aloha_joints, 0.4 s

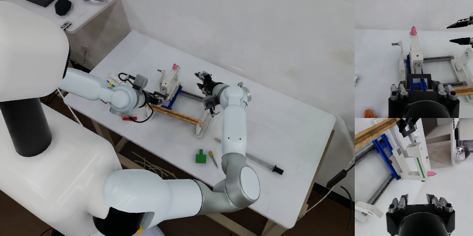R joints -14 58 -24 66 -40 33 -23, 670 -31 179, 44 75 -50, 26 43 87, 49. L joints 3 -53 62 -109 -106 2 -73, 519 74 146, 66 1 -75, 2 -100 0, 62. Camera -99 -422 1183, 46 30 -84, 52 -85 -2
[0.045, -0.923, 1.074, -1.904, -1.856, 0.036, -1.282, 0.69, -0.240, 1.020, -0.418, 1.149, -0.704, 0.583, -0.399, 0.54]

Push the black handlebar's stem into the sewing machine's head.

[0.044, -0.914, 1.075, -1.905, -1.855, 0.036, -1.276, 0.23, -0.240, 1.020, -0.418, 1.149, -0.704, 0.583, -0.399, 0.54]
